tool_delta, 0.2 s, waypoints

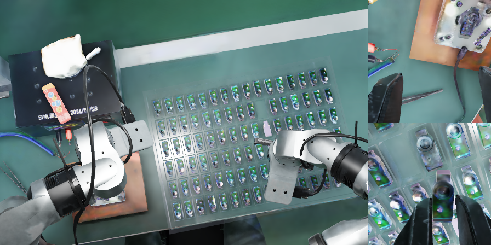R 182 1036 89, 1 100 -3, -98 1 19, 12. L -149 937 79, -11 99 -4, 38 0 -92, 40. Camera 1101, 0 99 15, 100 0 0

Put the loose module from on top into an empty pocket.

R507470513502503464488 L500500500500500500499
